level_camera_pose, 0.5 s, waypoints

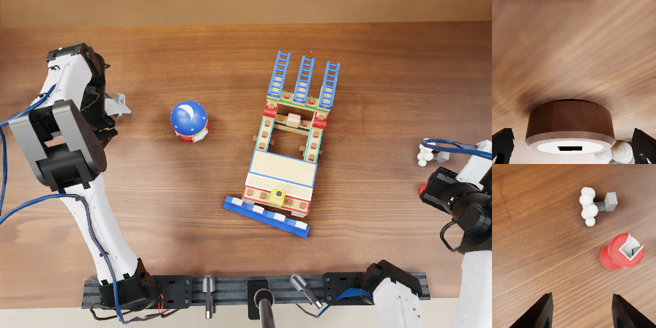R 389 587 148, 26 82 50, 89 0 -45, 41. L -407 757 314, -35 86 -37, 71 -2 -71, 75. Camera 780, 0 95 30, 100 0 0
R597647287526582550589500455041 L398689329465586463571498429075

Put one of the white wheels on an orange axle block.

R597647287526583550589500455040 L399691329465587464571499429076
